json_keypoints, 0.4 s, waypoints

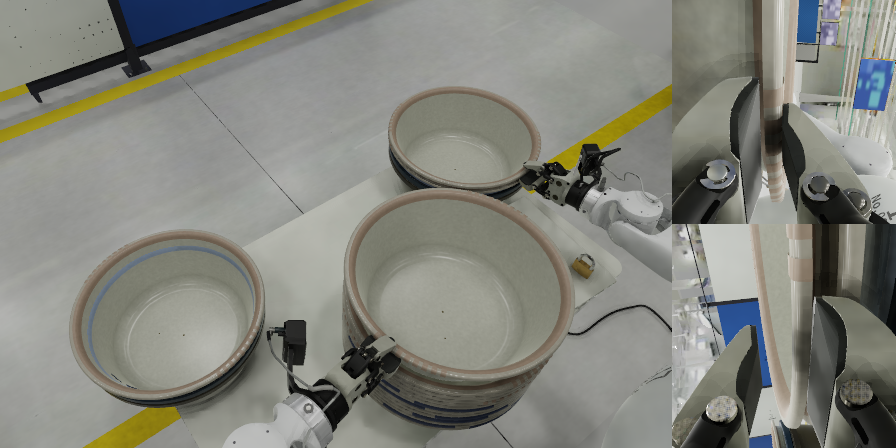R 599 -395 183, 98 14 -15, -15 -2 -99, 20. L 381 182 345, 21 -97 -13, 2 -13 99, 8. Camera 145 430 1043, 51 -35 -78, -56 -83 0
{"right": {"points": [481.1, -411.8, 201.2, 601.5, -394.4, 203.3, 595.6, -395.2, 163.4]}, "left": {"points": [356.3, 298.5, 360.7, 381.3, 180.3, 358.7, 380.8, 184.1, 330.5]}}

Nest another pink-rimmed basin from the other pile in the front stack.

{"right": {"points": [485.8, -411.0, 222.7, 604.6, -392.7, 215.7, 601.9, -393.2, 195.9]}, "left": {"points": [355.5, 298.9, 325.4, 380.7, 181.3, 318.6, 380.0, 184.0, 298.8]}}
